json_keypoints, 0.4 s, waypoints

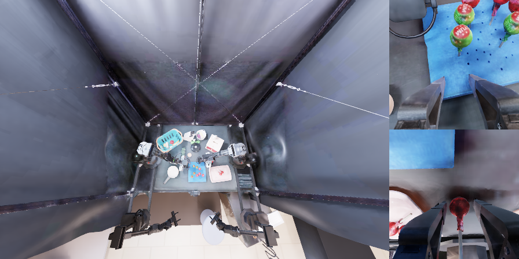R -29 -177 15, 0 -43 -90, 100 1 0, 34. L -70 60 32, -13 -80 -58, -99 17 0, 32. Camera -252 44 1246, 44 -3 -90, 0 -100 3
{"right": {"points": [-29.8, -125.7, 123.8, -56.2, -177.2, 15.3, -2.5, -176.7, 15.3]}, "left": {"points": [-54.1, 156.6, 102.1, -95.6, 64.7, 32.2, -44.8, 56.1, 32.3]}}

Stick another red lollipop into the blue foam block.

{"right": {"points": [-29.8, -125.8, 122.8, -43.1, -177.5, 14.4, -15.5, -177.2, 14.4]}, "left": {"points": [-53.8, 156.7, 100.3, -95.2, 65.6, 29.3, -45.1, 56.9, 29.4]}}
